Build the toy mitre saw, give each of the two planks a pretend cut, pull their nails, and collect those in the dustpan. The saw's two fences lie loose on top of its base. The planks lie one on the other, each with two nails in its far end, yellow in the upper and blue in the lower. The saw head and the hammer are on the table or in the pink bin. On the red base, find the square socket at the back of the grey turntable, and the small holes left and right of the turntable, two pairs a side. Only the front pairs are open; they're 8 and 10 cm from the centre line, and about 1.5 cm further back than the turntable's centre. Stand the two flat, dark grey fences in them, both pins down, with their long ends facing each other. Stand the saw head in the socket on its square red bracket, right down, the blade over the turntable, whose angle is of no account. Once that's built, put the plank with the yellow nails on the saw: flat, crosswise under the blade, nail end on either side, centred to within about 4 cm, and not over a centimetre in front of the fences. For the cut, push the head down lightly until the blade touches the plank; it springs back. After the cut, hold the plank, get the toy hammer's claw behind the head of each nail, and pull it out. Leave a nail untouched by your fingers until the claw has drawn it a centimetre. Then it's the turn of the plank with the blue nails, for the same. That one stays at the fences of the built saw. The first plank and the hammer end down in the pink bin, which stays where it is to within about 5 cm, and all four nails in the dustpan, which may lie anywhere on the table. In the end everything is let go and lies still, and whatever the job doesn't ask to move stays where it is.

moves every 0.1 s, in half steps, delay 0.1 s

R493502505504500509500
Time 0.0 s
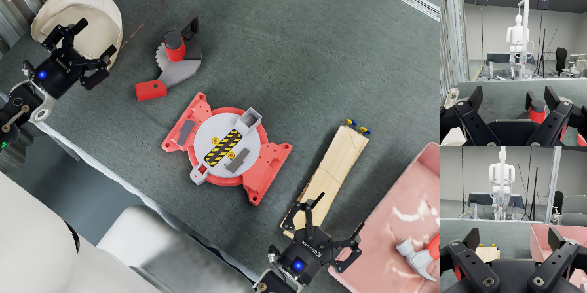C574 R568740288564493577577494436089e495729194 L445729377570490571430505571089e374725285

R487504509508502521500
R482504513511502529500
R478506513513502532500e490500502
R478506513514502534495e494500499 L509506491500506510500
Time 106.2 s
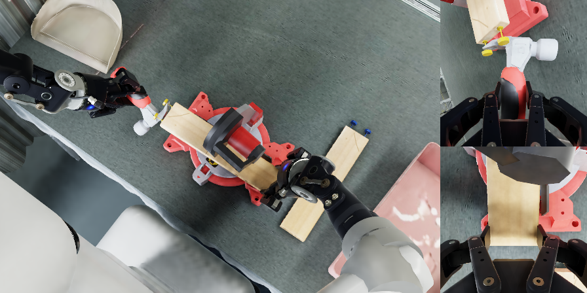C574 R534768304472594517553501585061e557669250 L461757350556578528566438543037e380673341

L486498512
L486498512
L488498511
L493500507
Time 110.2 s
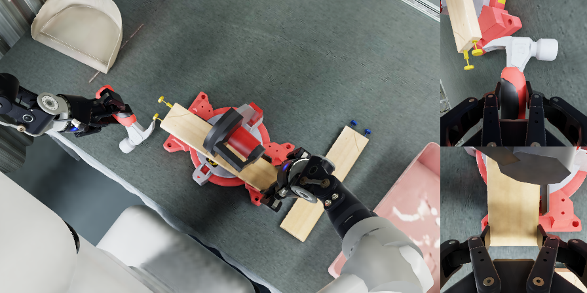C574 R534768304472594517553501585061e557669250 L453760340555578529566438542037e375674339

L504500492
L503500493
L504498495
L504498495
L504498495
L504498495
L504498495
L504500495
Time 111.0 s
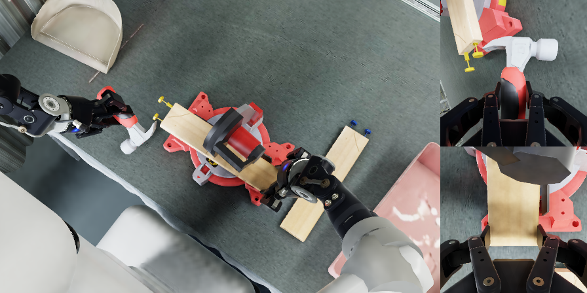C574 R534768304472594517553501585061e557669250 L454760339555578529566438542037e376675339

L502500496
hold
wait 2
L504498502500500497490
L511496505
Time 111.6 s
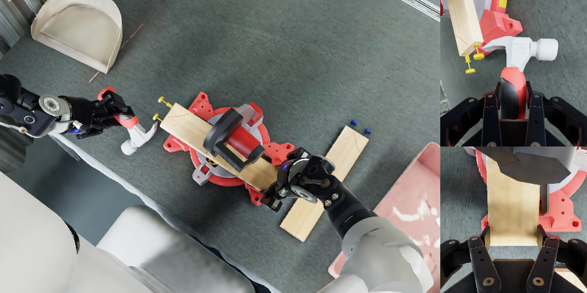C574 R534768304472594517553501585061e557669250 L454760339556578529566438542037e376675339

L510494508
L509494509
L505496511
L504498509
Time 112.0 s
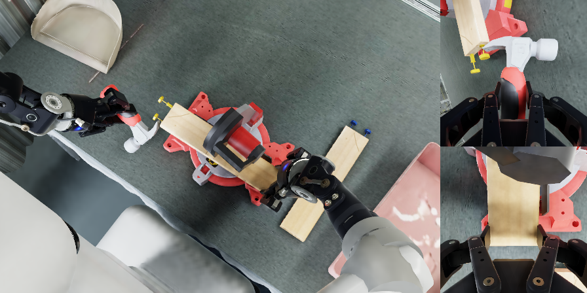C574 R534768304472594517553501585061e557669250 L456759340556577529565437542037e376674339

L506498508
L506496508
L500496507
L496498508
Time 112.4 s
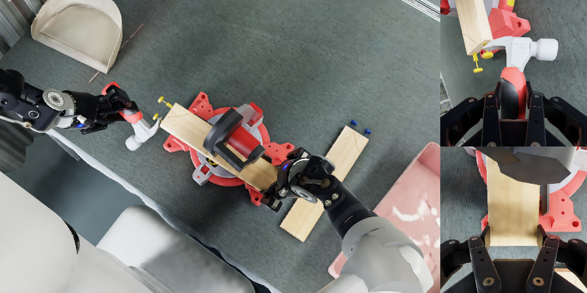C574 R534768304472594517553501585061e557669250 L457758341556577529565437542037e377674340

L490498510
L488498511
L488498511
L486500512
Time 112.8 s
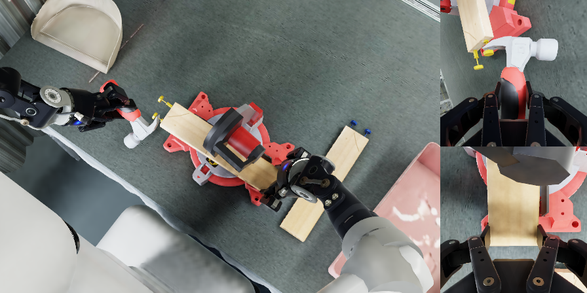C574 R534768304472594517553501585061e557669250 L455757342557577528565437542037e375673339

L486500512
L487500509
L490500507
L496502505
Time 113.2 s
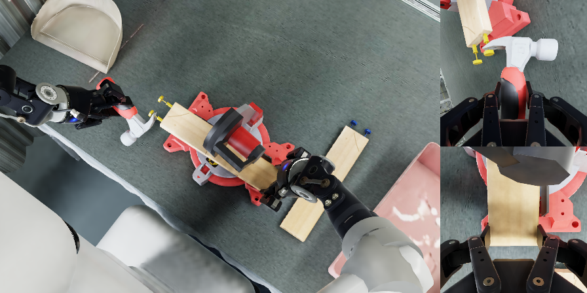C574 R534768304472594517553501585061e557669250 L453757344557577529565437543037e374672339

hold
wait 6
L500500497
L504500495
L504504492
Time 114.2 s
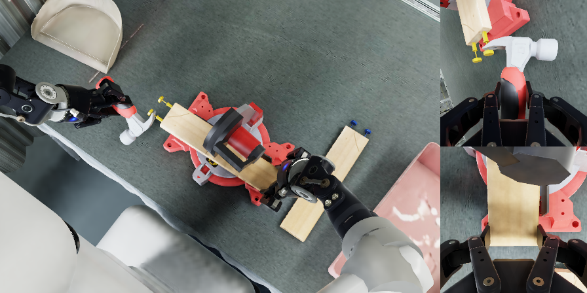C574 R534768304472594517553501585061e557669250 L453757344556577529565437542037e374672339

L504508488
L496510483
L492514481
L488512486
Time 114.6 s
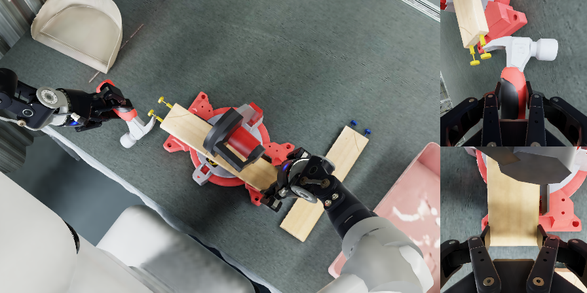C574 R534768304472595517553501585061e557669250 L453759342556577529565437542037e374673339

L484510492
L479508495494496499490
L478508496490492500490
L478510493484486502490
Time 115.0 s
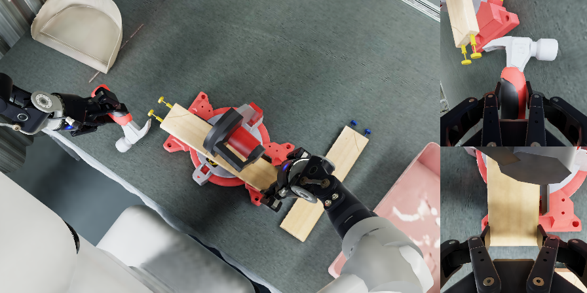C574 R534768304472595517553501585061e557669250 L450761341556578528564438544037e373674338

L481512487480482502490
L490512490477478502490
L494514492474476501490
L507514510474476501490
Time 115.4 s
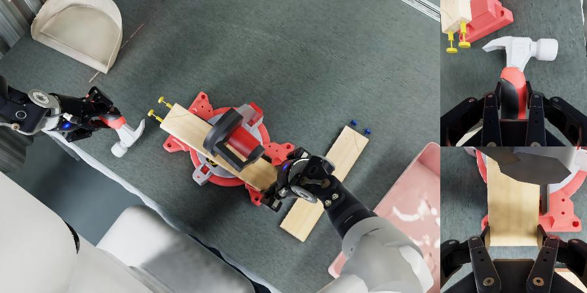C574 R534768304472595517553501585061e557669250 L446764339550583523558448563037e372674337

L517516525472476502490
L533514540474478501490
L539512551476478500490
L540512553476476500490
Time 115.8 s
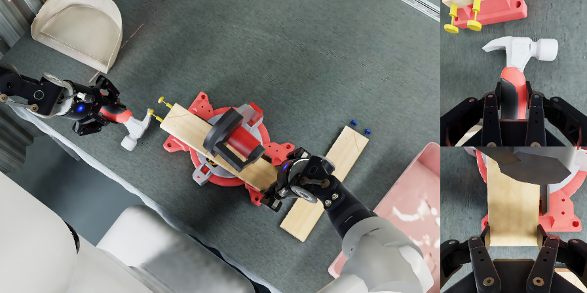C574 R534768304472595517553501585061e557669250 L450767345545588513546464582037e376676339

L537512550476476500490
L525506529486486500490e521516502
L521506522486486500490e517518500
L518516522477480502490
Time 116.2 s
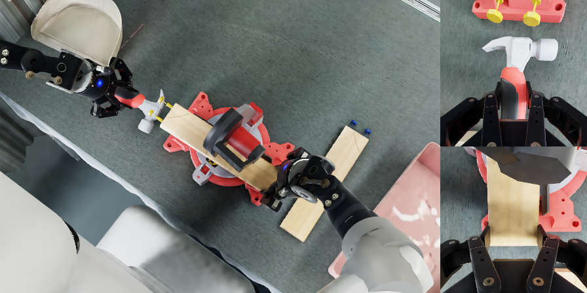C574 R534768304472595517553501585061e557669250 L456769354543590506533478592037e383678341

L516508516486488500490
L512510514486488500490
L512514514481482501490
L512510511487486499490
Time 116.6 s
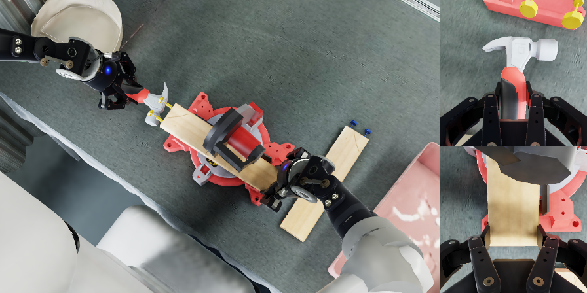C574 R534768304472595517553501585061e557669250 L458772358541591499522491597037e388681341

L508510504490492500490
L505512504491492501490
L507512503493494500490
L504510502494496499490
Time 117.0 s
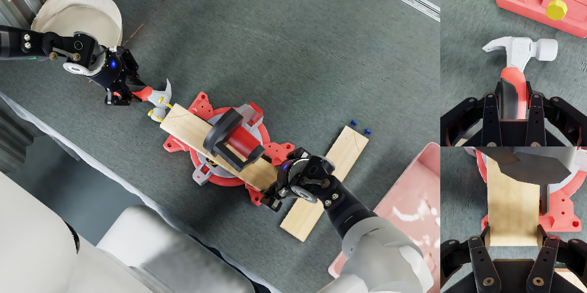C574 R534768304472594517553501585061e557669250 L460774360541591495515498599037e392683341

L504510499
L504512499497498500490
L503512498
L503506498497498500518
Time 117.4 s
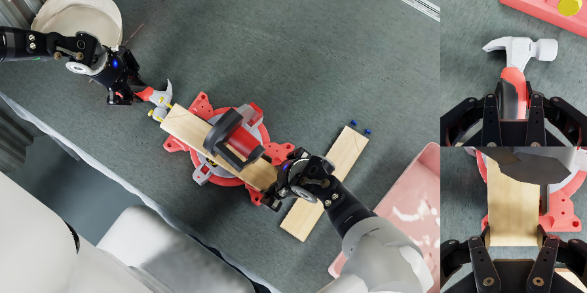C574 R534768304472594517553501585061e557669250 L460776361541591494514500599037e393685341

L502502496497500500518
L502502496500500500515
hold
hold
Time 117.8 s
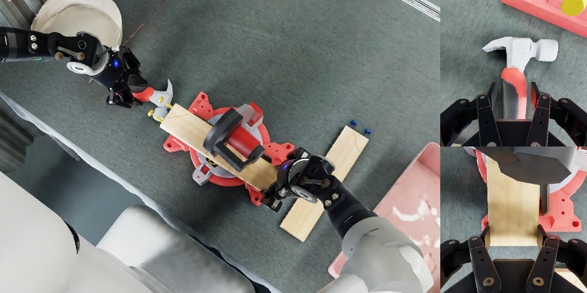C574 R534768304472594517553501585061e557669250 L460777361541591494513501599053e394685341

hold
hold
hold
hold
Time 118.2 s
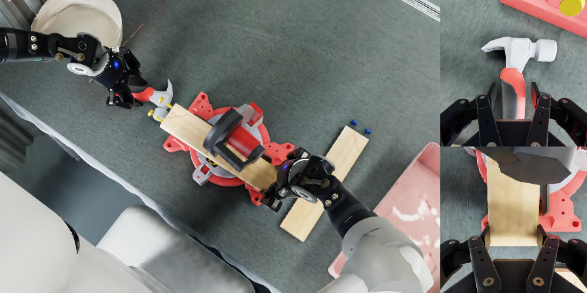C574 R534768304472594517553501585061e557669250 L460777360541591494513501599053e393685341

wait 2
L493482500
L484464502
L487454499509504499500
L493452490514508500500
L503454476521512502493
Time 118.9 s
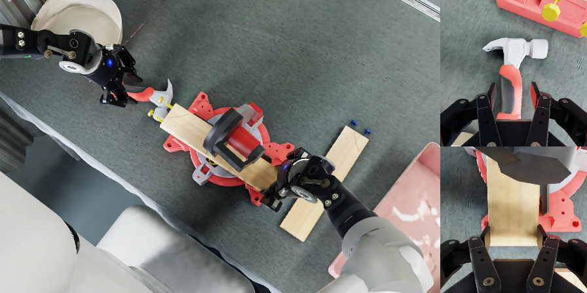C574 R534768304472594517553501585061e557669251 L458770359540591497516497599053e388681341

L510456469528516502493
Re495490511 L516454460530518501489
Re495490511 L516452460531518503493
L517448458531518503490
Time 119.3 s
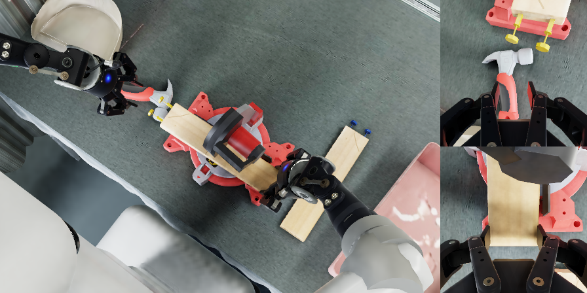C574 R534768304471594517554501584061e557668251 L460761352539591512527476593043e384676342

L517446458531518503493
L517460458531520503493
L517474458531520503500
L512488472516512501500e509514499
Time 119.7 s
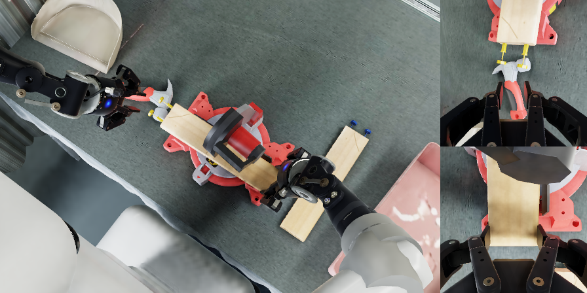C574 R534768304472594517553501585061e557667252 L463752344540587529540455580033e384674342

L514502478513510501500e513522498
L513510481520510503500
Re495490511 L510512476510508503500
Re495490511 L508514490503504500500
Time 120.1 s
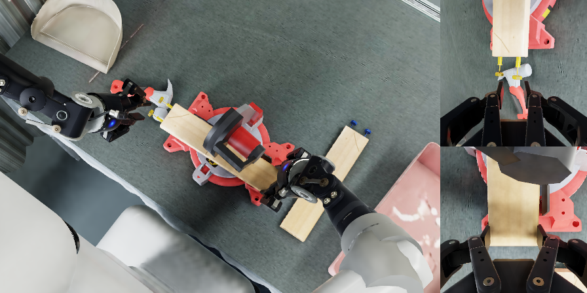C574 R534768304472594517553501585061e557667252 L466752339541583537546446570032e388678342

L508516501506504501500
L508518501
L506514501
L504512502
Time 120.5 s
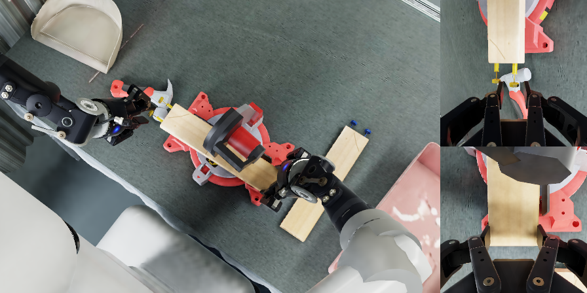C574 R534768304472594517553501585061e556666253 L468754339542582538548444568032e390680342

L505512504
L505512504
L505512504
L502510503
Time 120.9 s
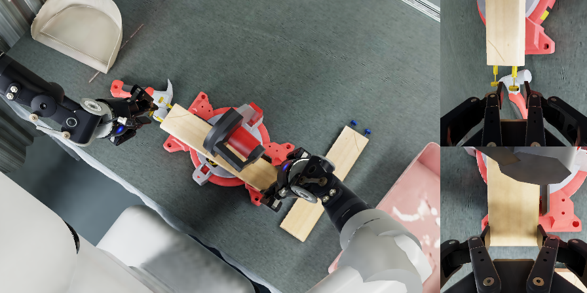C574 R534768304472594517553501585061e556666253 L469757340542582538548444568032e392681342

Re496492508 L501506502500500500493
Re496492508 L498504501500500500493
L498502501500500500487
L498502501501500502487
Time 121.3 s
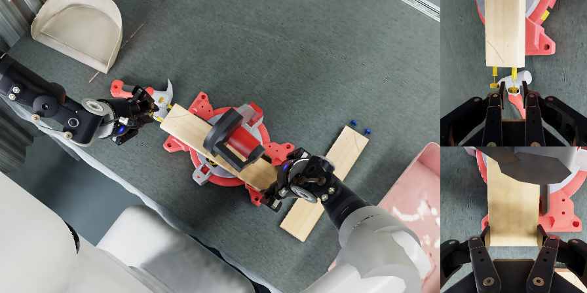C574 R534768304472594517553501585061e556665254 L470757340542582538548444568025e392681342

L498502501501500502487
L500502500500500500490
L500502500500500500491
L500502500500500500495
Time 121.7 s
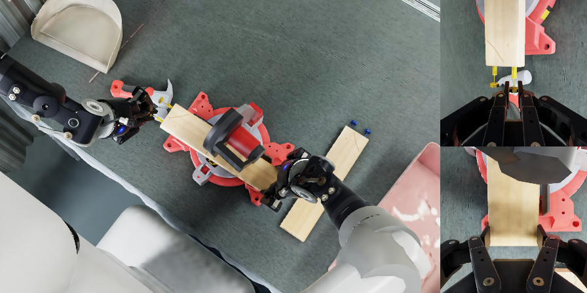C574 R534768304472594517553501585061e556665254 L470757340542582539548444568015e392682342

L500502500500500500495
L500502500500500500494
hold
hold
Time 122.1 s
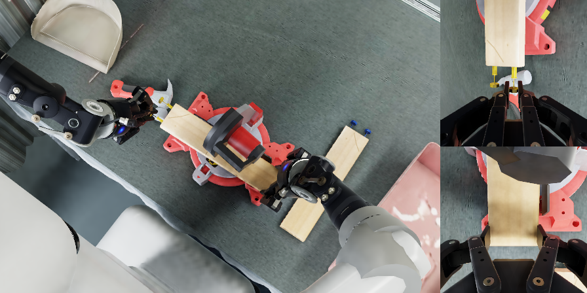C574 R534768304472594517553501585061e556665254 L470757340542582539548444568015e392682342

hold
L492498506
L484498512
L468500527501496504490
L457502540502492506490
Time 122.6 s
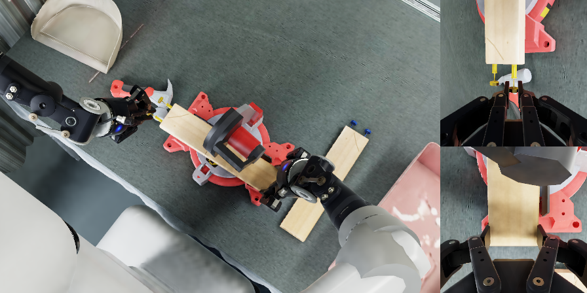C574 R533768304472594517553501585061e556665254 L468757341542582538548444568015e390681342

L451504552502488506490
L450506555501486509490
L458506552501486509490
L460506550500486507490
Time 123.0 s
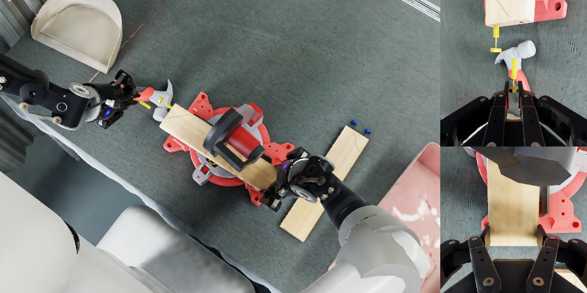C574 R533768304472594517553501585061e556665254 L458759351534584542545446571014e385678341

L455506554499486508490
L452504556501486509490
L472500537501492504490e483500493
L470502534500492503490e481502494
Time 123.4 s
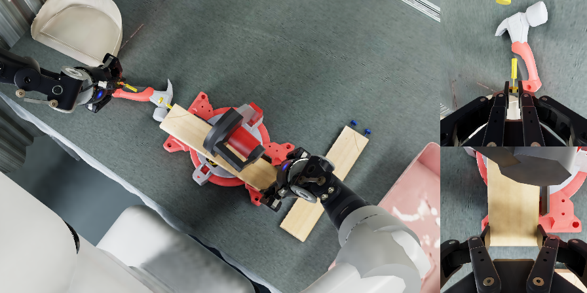C574 R533768304472594517553501585061e556665254 L450760361525586545542449575014e381676341

L456506546501488504490
L446506552500486507490
L467502533501492504490
L468500535501494504490
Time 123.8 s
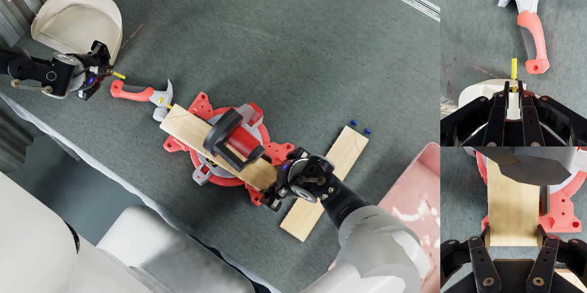C574 R534768304472594517553501585061e556665254 L442762369519587546538450578014e378675340

L459504546499492506490
L447504557500488507490
L465500534501492504490
L467500533501492504490
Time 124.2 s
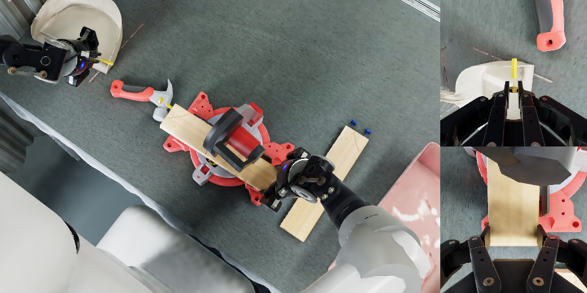C574 R534768304472594517553501585061e556665254 L434763378513587547535451580014e377674340

L458504544501490504490
L448504554502488506490
L466504531501492504490
L471504535499488506490e503512498
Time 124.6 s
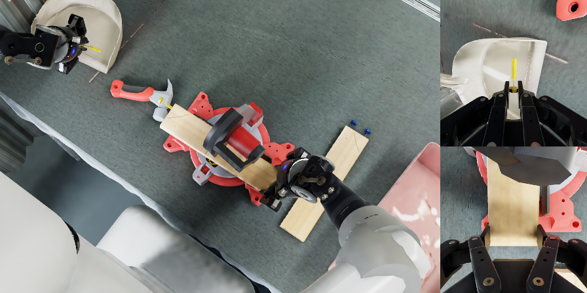C574 R534768304472594517553501585061e556665254 L426764387507587549532452582014e376674340

L463508548499484508490
L467508543500486507490
L479514537500484510490
L485518538500480510490
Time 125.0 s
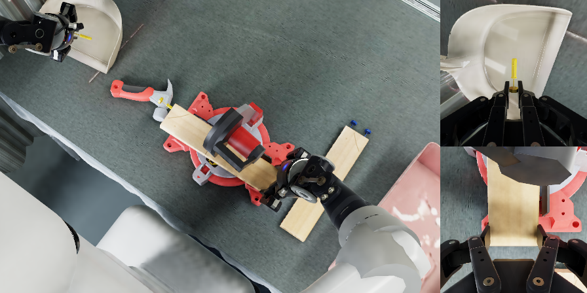C574 R534768304472594517553501585061e556665254 L419766396497587549526454585014e379676340

L494514529500486507490
L494516519499490506490
L498520514499492506490
L500520510500494503490
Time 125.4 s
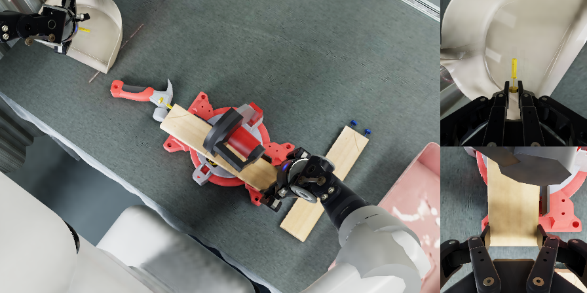C574 R534768304472594517553501585061e556665254 L417769402487587548520455587014e386680341

L501516504500496503490
L498514501
L500514500
L499514498
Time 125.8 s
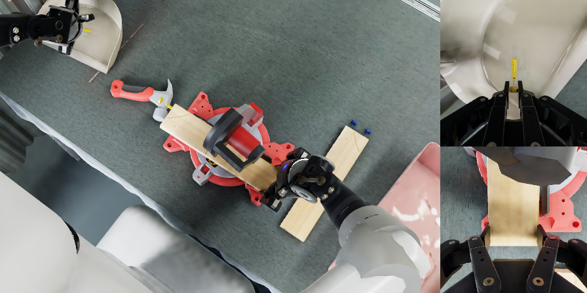C574 R534768304472594517553501585061e556665254 L417773403484586548519455587014e390683341

L499514498
L500514500
L500508500500500500514
L500502500500500500514
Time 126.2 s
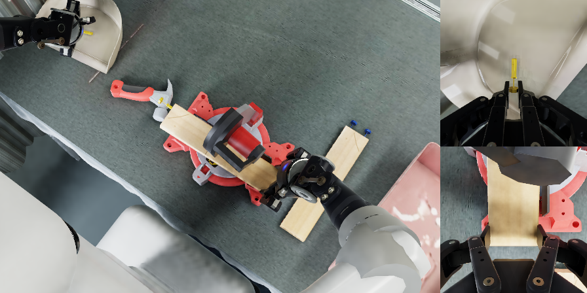C574 R534768304472594517553501585061e556665254 L417775403484587547519456588015e391685341

L498498501500500500510
hold
hold
hold
